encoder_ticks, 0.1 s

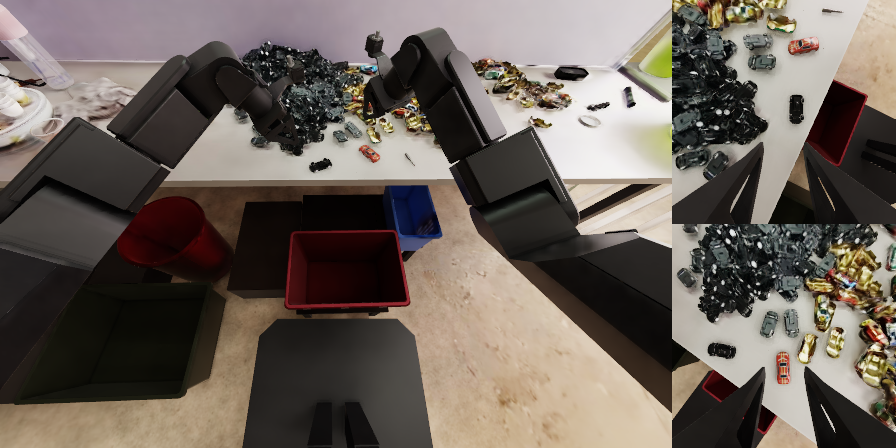R joints -51 11 32 -74 -38 6 84, 707 -73 119, 40 30 -87, 58 -81 -1, 45. L joints 52 -29 -44 79 62 -30 -78, 638 124 106, 22 -45 -87, -89 -46 1, 45. Torso joints 117. Base. Camera 217 27 437, 49 -2 -87, 0 -100 2
1469,2175,2410,1206,1621,2114,3002,45,2639,1713,1553,2950,2752,1701,1164,45,117,0,0,2048

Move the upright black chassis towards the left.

1465,2176,2412,1205,1619,2113,3003,46,2643,1712,1550,2951,2753,1702,1164,45,120,0,0,2048
